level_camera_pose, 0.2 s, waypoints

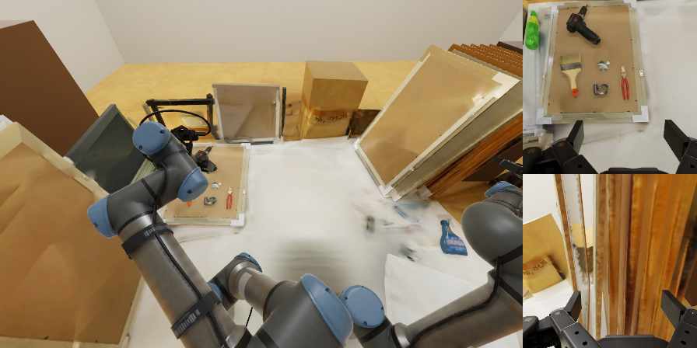R 955 556 574, -1 27 96, 95 29 -7, 87. L -246 531 511, 0 87 49, 100 2 -4, 87. Camera 972, -1 73 68, 100 1 0
R739639393499527596595529493087 L438633378500587549600502496087

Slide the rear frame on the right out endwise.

R740627398500506600594533498087
